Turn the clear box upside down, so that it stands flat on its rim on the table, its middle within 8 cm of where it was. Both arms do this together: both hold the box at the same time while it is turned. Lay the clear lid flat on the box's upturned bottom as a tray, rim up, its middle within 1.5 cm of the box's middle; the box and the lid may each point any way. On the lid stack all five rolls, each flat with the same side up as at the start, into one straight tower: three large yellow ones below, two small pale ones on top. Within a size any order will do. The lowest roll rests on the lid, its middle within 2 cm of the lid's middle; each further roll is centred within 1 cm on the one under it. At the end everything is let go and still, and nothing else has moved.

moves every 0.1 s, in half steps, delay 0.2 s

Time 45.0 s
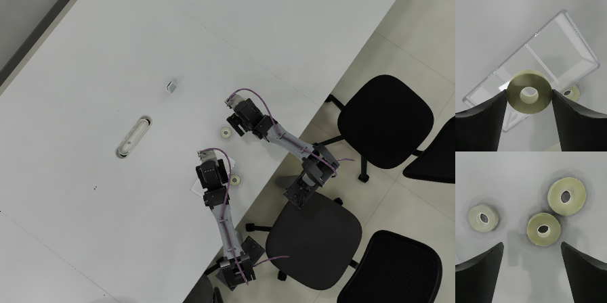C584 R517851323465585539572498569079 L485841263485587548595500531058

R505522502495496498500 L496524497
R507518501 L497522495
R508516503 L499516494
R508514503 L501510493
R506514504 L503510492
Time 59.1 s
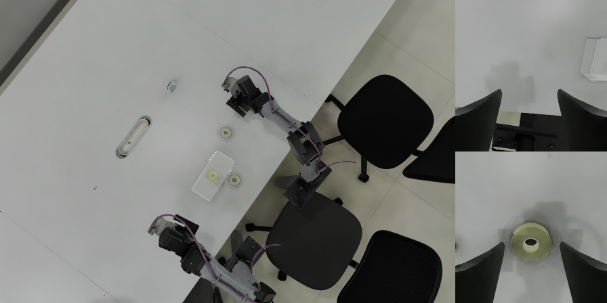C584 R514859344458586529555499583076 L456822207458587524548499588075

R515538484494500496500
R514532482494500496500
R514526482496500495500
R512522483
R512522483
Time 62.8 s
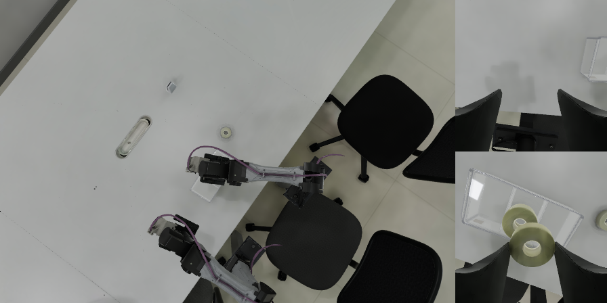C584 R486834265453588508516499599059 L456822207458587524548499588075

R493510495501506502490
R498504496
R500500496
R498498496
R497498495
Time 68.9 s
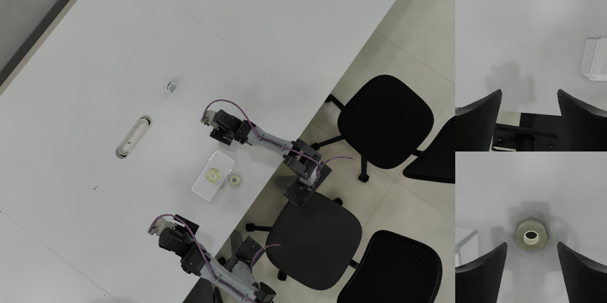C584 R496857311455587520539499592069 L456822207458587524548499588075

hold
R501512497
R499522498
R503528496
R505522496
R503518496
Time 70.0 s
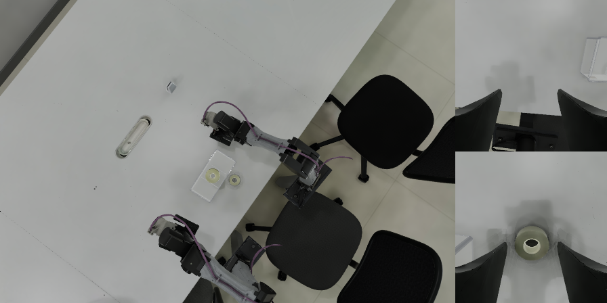C584 R496862311454587520538499592069 L456822207458587524548499588075

R503508496
hold
hold
R501502497
R501504497
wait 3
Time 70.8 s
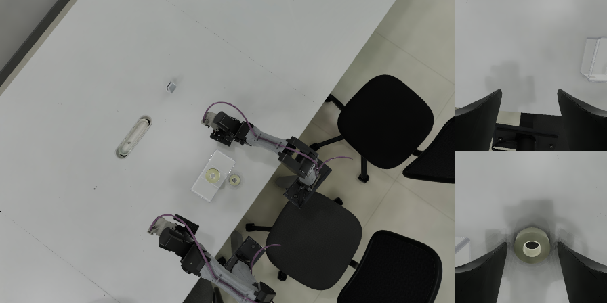C584 R496864311454587520538499592069 L456822207458587524548499588075

hold
hold
R500498500500500500460
R500498500500500500460
R500498500500500500460
R500498500500500500460
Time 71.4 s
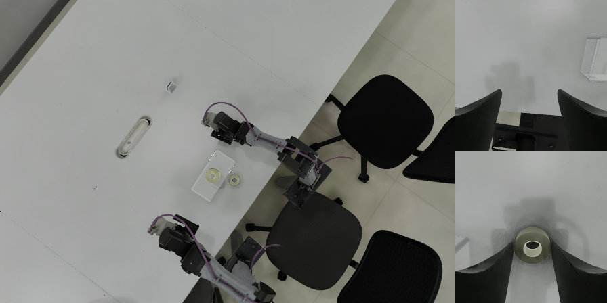C584 R496864311455587519538499592049 L456822207458587524548499588075

R500498500500500500460
R500498500500500500460
R500486500
R500474500
R497434495500498500490
R492394488501496502490
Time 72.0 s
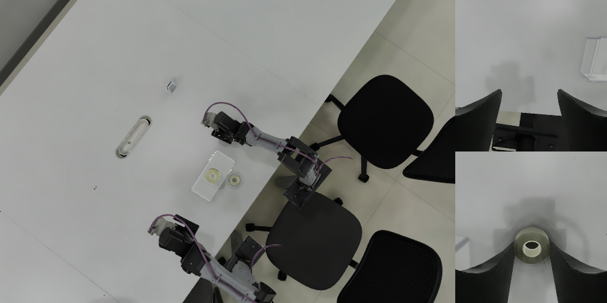C584 R496864311455587519538499592046 L456822207458587524548499588075

R470350474507492510490
R448314465512488521490
R436312431513484523490
R436330404512484521490
R441364382508488516490
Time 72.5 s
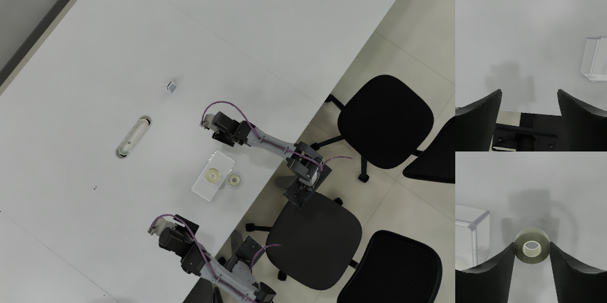C584 R498849304461591513534501594046 L456822207458587524548499588075

R445386371507492514490
R447412366507496514490
R448428363507496514490
R457462387506500513490
R463490413506504513490
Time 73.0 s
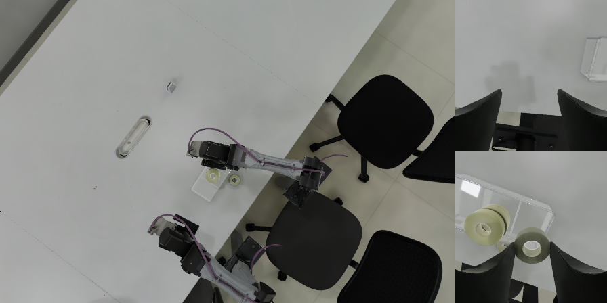C584 R488832277457590508519501598046 L456822207458587524548499588075

R474508455504508509490
R489522481504508503490
R500524496504508498490
R502514499504506498490
R499502498503506501490
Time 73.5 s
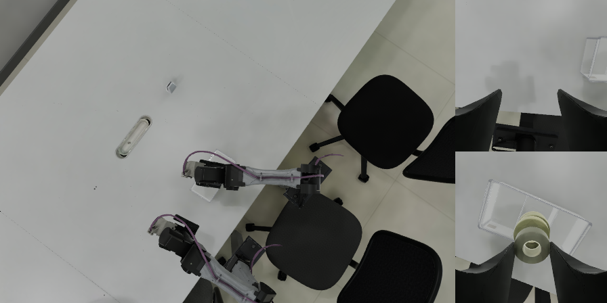C584 R483831262452587507516501599046 L456822207458587524548499588075

R496498497504504503490
R498498496
hold
hold
R499496498
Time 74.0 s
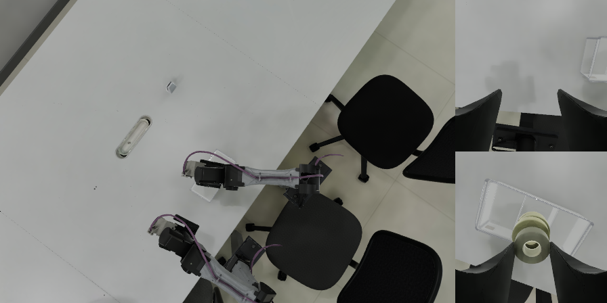C584 R483833262452587508518500598046 L456822207458587524548499588075

R500496500
R500496500
R499496498
R499496498
R499496498
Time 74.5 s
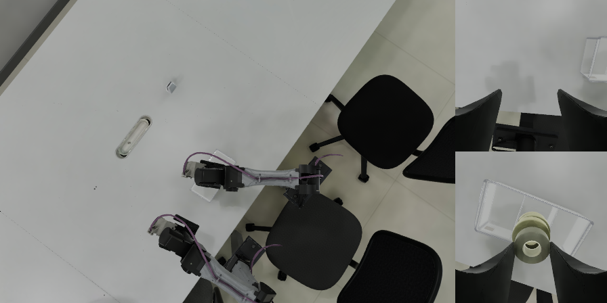C584 R483833262452587510519499598046 L456822207458587524548499588075

R500496500
R500496500
R500496500
R500496500
R500496500
R500496500
R500496500
R500496500
R500496500
R500496500
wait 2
R500502500
R500508500
R500514500
R503518501
R503514501
R503510501
R500506500
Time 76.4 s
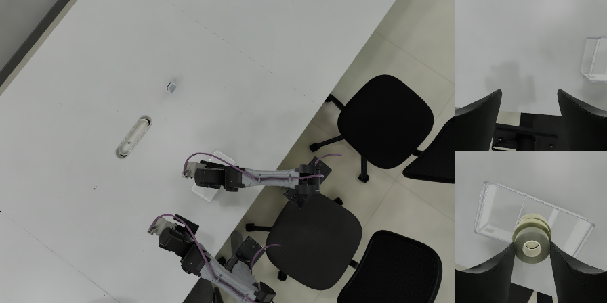C584 R482834262451587510519499598046 L456822207458587524548499588075

R500504500
R500504500
R500504500
R500504500
R500504500
R500504500
R500504500
hold
hold
R502504499
R502504499
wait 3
R500500500500500500526
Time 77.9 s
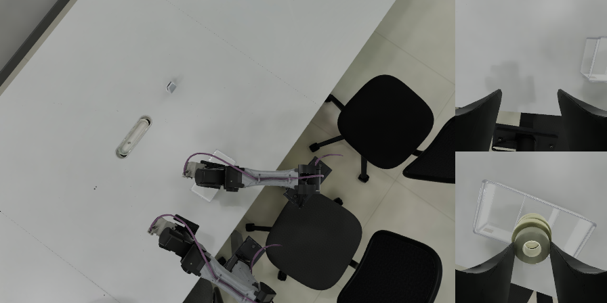C584 R483835262452587510519499598046 L456822207458587524548499588075

R500500500500500500526
R500500500500500500523
hold
hold
hold
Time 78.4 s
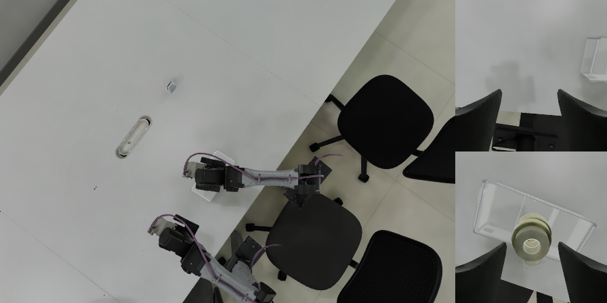C584 R483835262452587510519499598071 L456822207458587524548499588075

hold
R500484500
R500464500
R498440501
R483414501501500506500
R490424498501502511500
R502448495501504511500
R543468488502508514500
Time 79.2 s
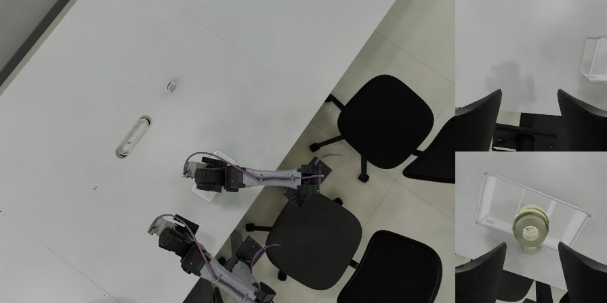C584 R485830262455589510519498598071 L456822207458587524548499588075

R577470481504514518500
R603490479509522523500
R605512483511530528500
R596556492511534523500
R582586501510536522500
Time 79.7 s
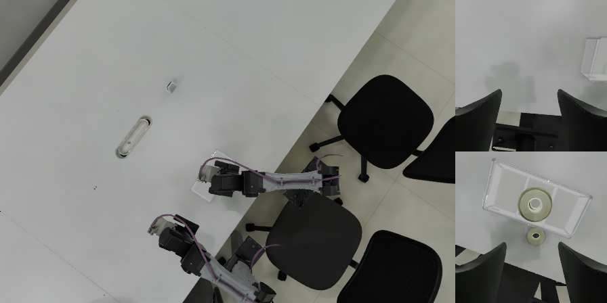C584 R497825257445582513523500597071 L456822207458587524548499588075

R553608513510532515500
R532616520510528511500
R504604527507520505500
R493596528506514499500
R490572525506510495500
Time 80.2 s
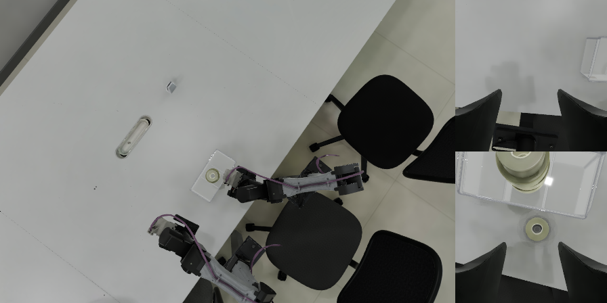C584 R508844255435572524536502593071 L456822207458587524548499588075

R498552523505508493500
R500524522505508496500
R501512520505506497500
R501508517505506497500
R502508514505506496500
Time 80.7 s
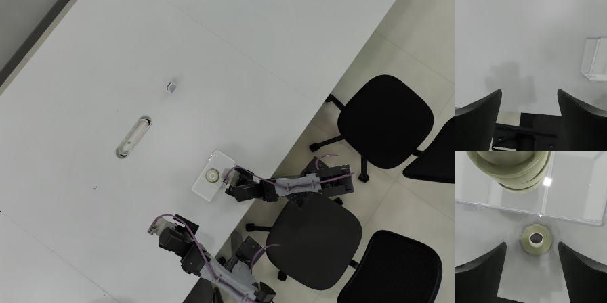C584 R506855257436572526539501592071 L456822207458587524548499588075

R503508516505506496500
R503508516505506497500
R502504513504504498500
R501502511
R501502506
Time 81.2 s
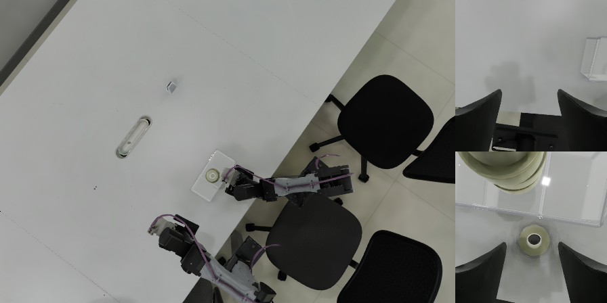C584 R506856258437572527540500592071 L456822207458587524548499588075

hold
hold
hold
R499510498502500499493
R496520497502500499493
R498524496
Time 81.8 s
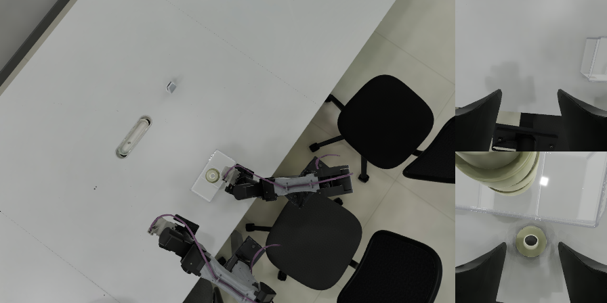C584 R506857259437572529541499591070 L456822207458587524548499588075

R503518496
R503514496
R498514496
R501518497
R503520496
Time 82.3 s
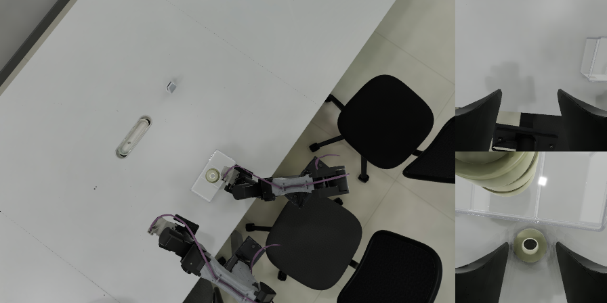C584 R506860259438572530542498591065 L456822207458587524548499588075

R503518496
R503510496
R503506496
R500502496
R500500496
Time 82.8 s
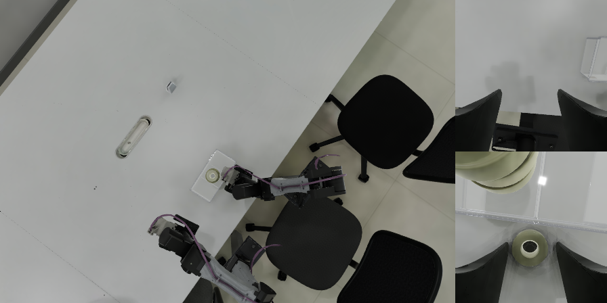C584 R506863259438572530542498591065 L456822207458587524548499588075

R500500496
R500500496
R500500496
R500500496
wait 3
R501500497498498501460
R499500498498500501460
R499500498500500500460
R499500498500500500460
R499500498500500500460
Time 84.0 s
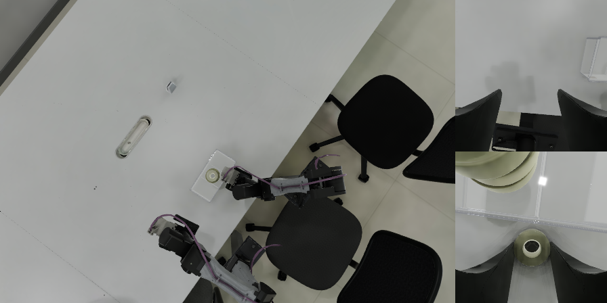C584 R506863259438572530542498591046 L456822207458587524548499588075

R500500500500500500460
R505490497
R509478496
R518442491
R518406487
R495360485497498512490
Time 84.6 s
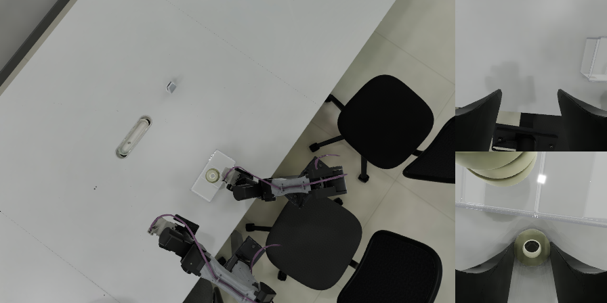C584 R509863259440574530541496591046 L456822207458587524548499588075

R470326483495496522490
R452318488495490522490
R447324490495484518490
R423344497497478512490
R408360506496472511490
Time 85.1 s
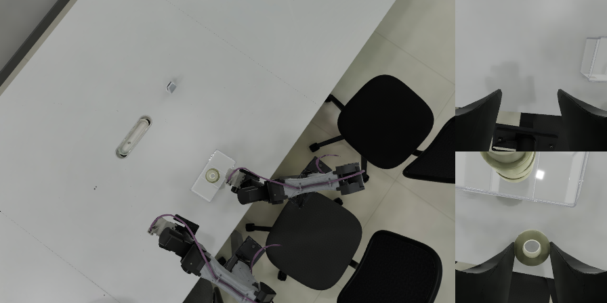C584 R512839256440575528538496592046 L456822207458587524548499588075

R387410519499472507490
R381452524499470503490
R395502521500472500490
R409528519499476503490
R443526512499482503490
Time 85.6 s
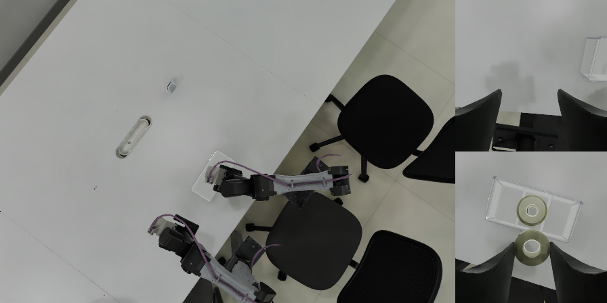C584 R492822259435573520527498596046 L456822207458587524548499588075

R466516507500488504490
R482498504498492505490
R492496506499496503490
R499500507
R497500508
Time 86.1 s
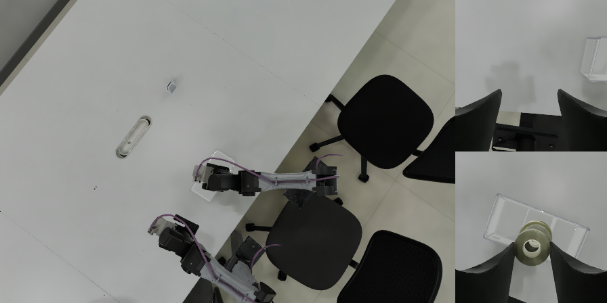C584 R483827260433572515520499598046 L456822207458587524548499588075

R497500508
R497500508
R498500505
hold
hold
hold
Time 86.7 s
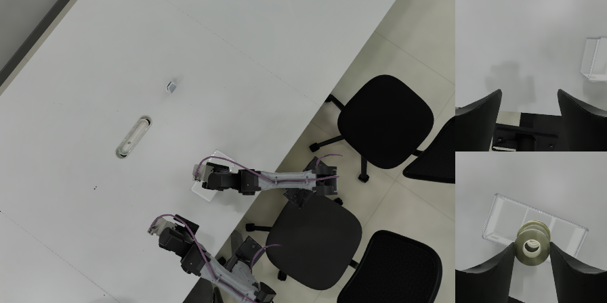C584 R483827261433573514519499598046 L456822207458587524548499588075

hold
R498496501
R498496501
R498496501
R498496501
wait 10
R497502504
R498508505
R498512505
R499516503
R503524501
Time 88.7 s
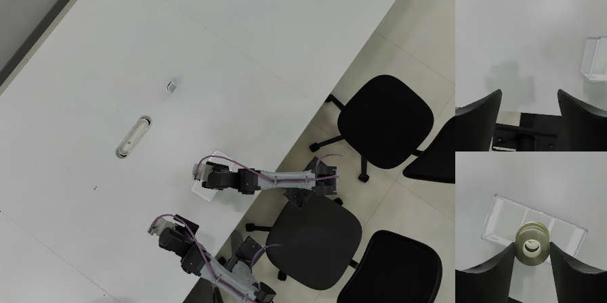C584 R482827262433573514519499598046 L456822207458587524548499588075

R506524499
R511528499
R513528500499498494490
R513528500499498494490
R513528498499498494490
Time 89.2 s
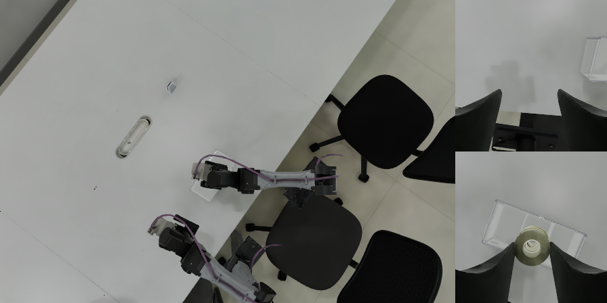C584 R481826262431571514519500598046 L456822207458587524548499588075

R514528498499498494490
R513522498
R506512499
R502504499
hold
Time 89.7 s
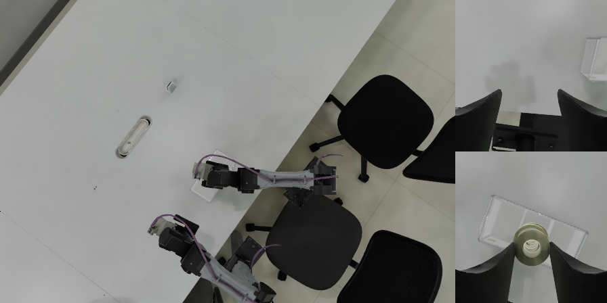C584 R482830262432573514519499598046 L456822207458587524548499588075

hold
hold
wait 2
R500500500500500500526
R500500500500500500526
R500500500500500500522
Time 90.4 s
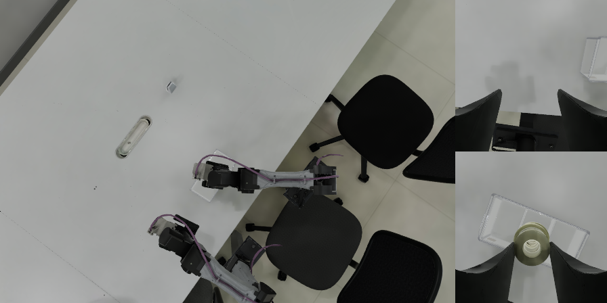C584 R482830262433573513519499598046 L456822207458587524548499588075

hold
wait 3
R500482500
R500464500
R498440501
R485408501500500509500
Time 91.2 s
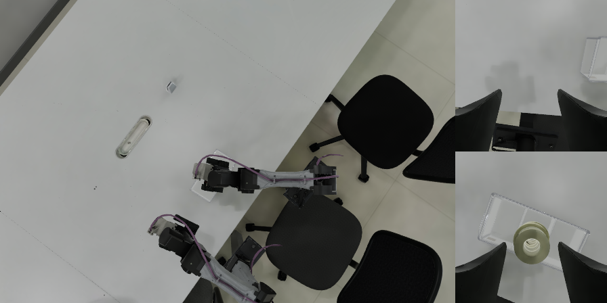C584 R483831262434574513519499598071 L456822207458587524548499588075

R482408509502502513500
R488424517501502511500
R506432550500508509500
R516426579500512509500
R524424606501514511500
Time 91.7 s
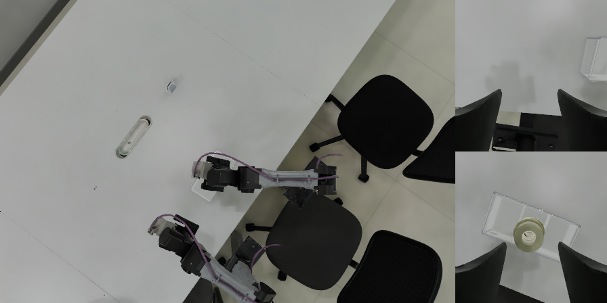C584 R484822264436575514520499598071 L456822207458587524548499588075

R528420615502514514500
R525430590503508516500
R516440561504502513500
R505450524503498512500
R498454505503496510500
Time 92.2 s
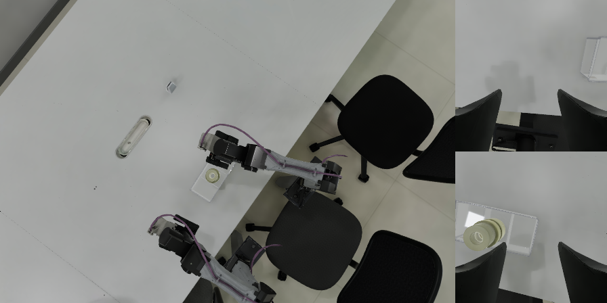C584 R491817287439576523533499594071 L456822207458587524548499588075

R496454497503496510500
R496454500503498512500
R494454501503498512500
R496456500503498512500
R497460499503498510500
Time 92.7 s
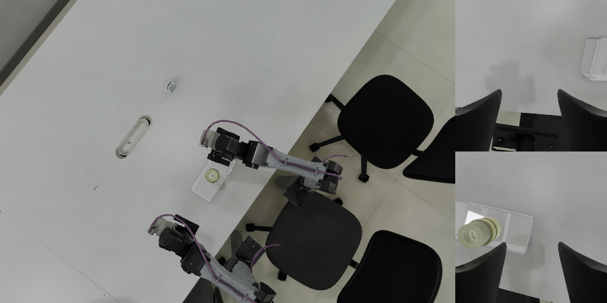C584 R491817288439576522532499595071 L456822207458587524548499588075

R500472500502500508500
R498488501
hold
R498504501
R498504501
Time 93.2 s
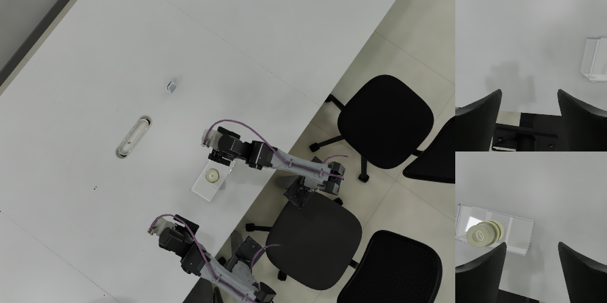C584 R491811288434572522531499595071 L456822207458587524548499588075

R498504501
R498504501
hold
R500504500
hold
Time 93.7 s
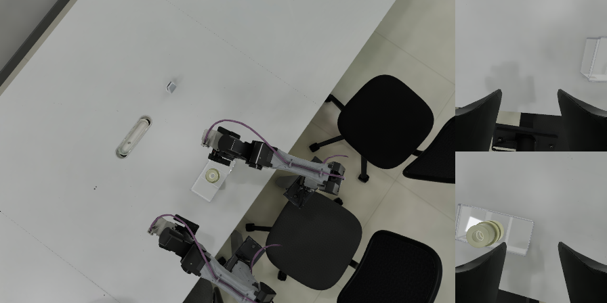C584 R491811289434572522531499595071 L456822207458587524548499588075

hold
hold
hold
hold
hold
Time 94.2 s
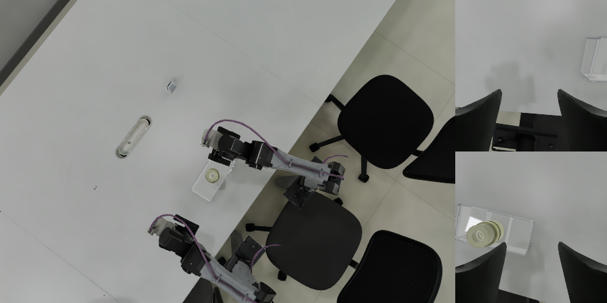C584 R491811289434572522531499595071 L456822207458587524548499588075

R500504500
R500504500
R500504500
